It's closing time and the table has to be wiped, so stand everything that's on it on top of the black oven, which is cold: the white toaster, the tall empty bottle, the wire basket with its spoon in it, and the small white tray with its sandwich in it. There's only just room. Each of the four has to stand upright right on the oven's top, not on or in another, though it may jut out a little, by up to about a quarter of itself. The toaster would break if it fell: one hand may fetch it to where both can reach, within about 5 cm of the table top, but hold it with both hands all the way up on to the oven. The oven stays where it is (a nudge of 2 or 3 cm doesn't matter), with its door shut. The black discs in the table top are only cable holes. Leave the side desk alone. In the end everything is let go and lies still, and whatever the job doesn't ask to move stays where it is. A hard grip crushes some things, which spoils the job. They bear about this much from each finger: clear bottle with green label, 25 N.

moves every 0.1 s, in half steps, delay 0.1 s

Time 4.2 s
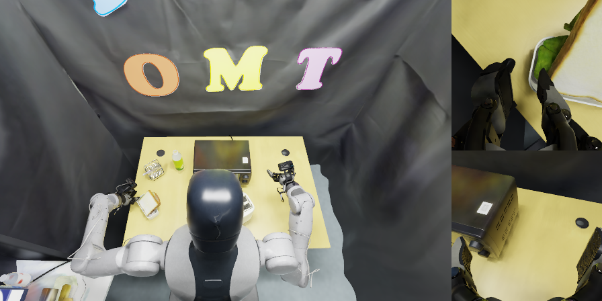C557 R576769404472527592596498529121e586791276 L375839384537580548579501438022e372759283

L527540520e511514528
L513518509501500497478e499496516
L500506500500500500478
L497502499498500501490
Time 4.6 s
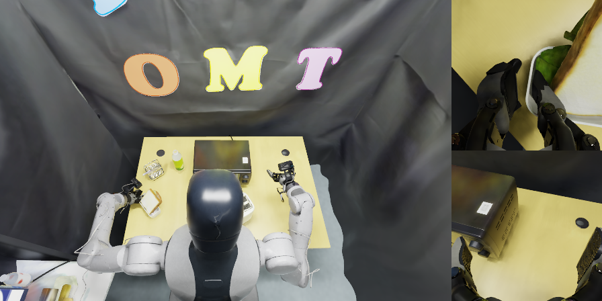C557 R576769404472527592596498529121e586791276 L379845387538578549579500438002e374762287

hold
hold
hold
L499482498
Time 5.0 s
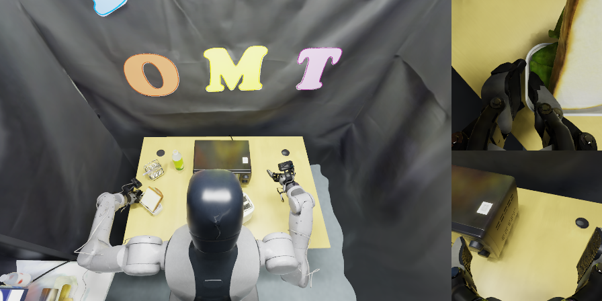C557 R576769404472527592596498529121e586791276 L379845388538579548579500438002e373761287

L499460498
L501442502
L501438502
L501462502e481466493
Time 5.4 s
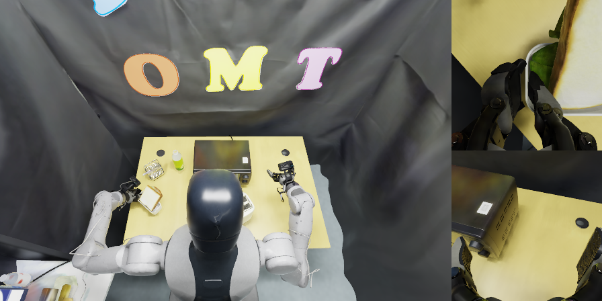C557 R576769404472527592596498529121e586791276 L378837387538579548579499438002e371758286

L501486502e489480501
hold
L504496503
L502496504
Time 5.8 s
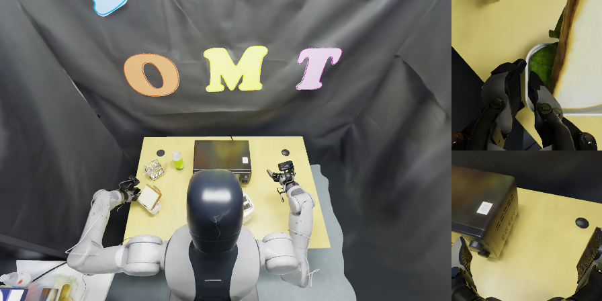C557 R576769404472527592596498529121e586791276 L378834387538579548579500438002e369754285

L504496503
L504498503
hold
hold
hold
